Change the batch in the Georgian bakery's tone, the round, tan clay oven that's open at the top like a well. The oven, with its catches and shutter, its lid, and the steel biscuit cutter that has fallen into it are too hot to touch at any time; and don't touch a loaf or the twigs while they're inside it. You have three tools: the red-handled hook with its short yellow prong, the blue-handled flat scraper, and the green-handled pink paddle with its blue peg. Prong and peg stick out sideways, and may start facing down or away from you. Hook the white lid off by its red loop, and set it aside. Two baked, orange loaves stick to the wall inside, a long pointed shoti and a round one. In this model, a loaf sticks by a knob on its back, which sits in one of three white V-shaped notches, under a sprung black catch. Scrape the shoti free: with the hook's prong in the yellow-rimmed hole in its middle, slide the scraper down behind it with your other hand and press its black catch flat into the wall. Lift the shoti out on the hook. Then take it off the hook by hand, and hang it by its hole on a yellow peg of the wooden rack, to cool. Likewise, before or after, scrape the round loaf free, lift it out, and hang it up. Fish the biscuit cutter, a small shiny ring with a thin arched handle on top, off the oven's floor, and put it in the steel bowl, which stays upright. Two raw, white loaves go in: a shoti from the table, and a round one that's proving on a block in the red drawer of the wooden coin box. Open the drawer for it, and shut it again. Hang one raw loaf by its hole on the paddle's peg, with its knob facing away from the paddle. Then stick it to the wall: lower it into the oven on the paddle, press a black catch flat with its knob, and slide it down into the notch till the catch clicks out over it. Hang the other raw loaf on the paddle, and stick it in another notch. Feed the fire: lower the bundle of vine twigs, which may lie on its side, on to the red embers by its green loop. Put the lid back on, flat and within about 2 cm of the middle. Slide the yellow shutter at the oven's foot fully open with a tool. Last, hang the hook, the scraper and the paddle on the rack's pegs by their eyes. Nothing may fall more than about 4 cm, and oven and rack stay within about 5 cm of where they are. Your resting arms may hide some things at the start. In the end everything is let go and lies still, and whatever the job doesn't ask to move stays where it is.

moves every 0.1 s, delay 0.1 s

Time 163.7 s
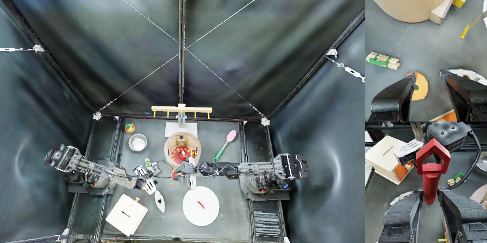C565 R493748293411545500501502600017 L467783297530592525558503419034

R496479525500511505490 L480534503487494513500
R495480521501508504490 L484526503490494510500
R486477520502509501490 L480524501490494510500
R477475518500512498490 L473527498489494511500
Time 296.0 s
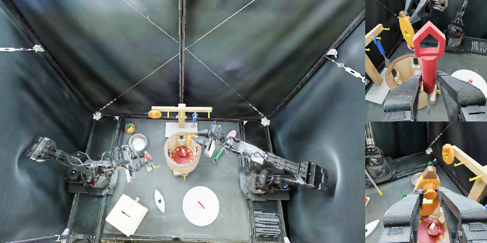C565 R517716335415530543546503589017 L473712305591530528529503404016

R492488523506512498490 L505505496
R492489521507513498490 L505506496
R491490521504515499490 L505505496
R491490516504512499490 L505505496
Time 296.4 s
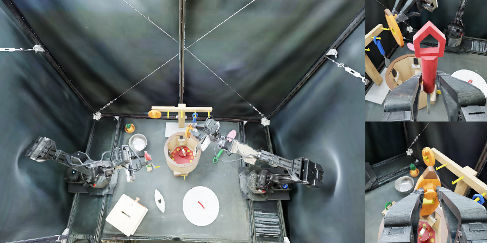C565 R514714344426532559562500578017 L473712305591530528529503404016

R492490514505511499490 L505505496
R492491513504512500490 L505505496
R492492512504511501490 L506506495
R494491508504508501490 L505505496
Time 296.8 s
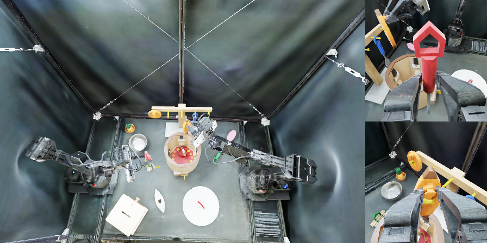C565 R511714349436533570573498568017 L473712305591531528529503404016

R495492507504508501490 L504503497
R495492507504509502490 L502502497
R494494507503509502490 L502502497
R494493506504509502490 L503501497
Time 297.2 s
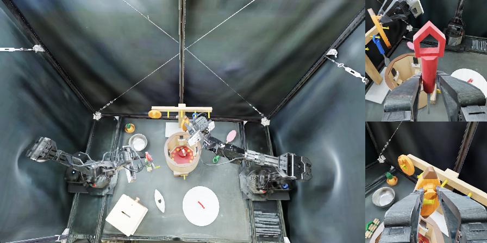C565 R510715351445532577581497559017 L473713305591531528529503404016

R496492506504507501490 L503502497
R497491503503503501490 L502502497
R499490501503501502490 L503502497
R499490500503500502490 L503501497
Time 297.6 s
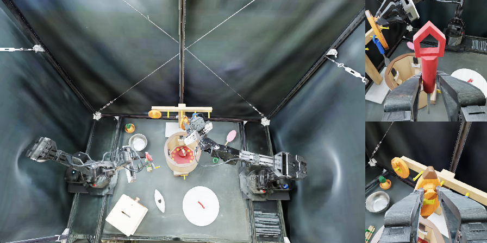C565 R509715353450531581584496554017 L473713305591531528529503404016

R499491500502499502490 L503501497
R499491499502499502490 L503502497
R499490499503499502490 L502501497
R499490500503499502490 L502501497
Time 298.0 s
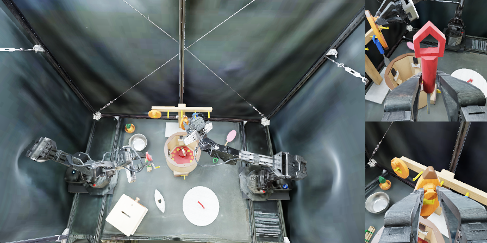C565 R509715353450531581584496553016 L473713305591531528529503404016

R499491500502499502490 L502501497
R499491499502499502490 L503501497
R499492500 L502501497
R499491500503499502490 L502501497
R499491499502499502490 L502501497
R499490500502499502490 L502501497
R499492500 L502502497
R499490499503499501490 L502500497
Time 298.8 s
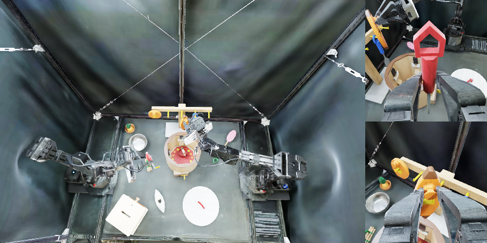C565 R509715353450531581585497553016 L473713305591531528529503404016

R499491500503499501490 L502500497
R499492500503499501490 L502501497
R500491500503499502490 L503502497
R497493502504502501490 L503500495499501501490
R496495505505505500490 L503498493498502500490
R494495506505508501490 L502498495
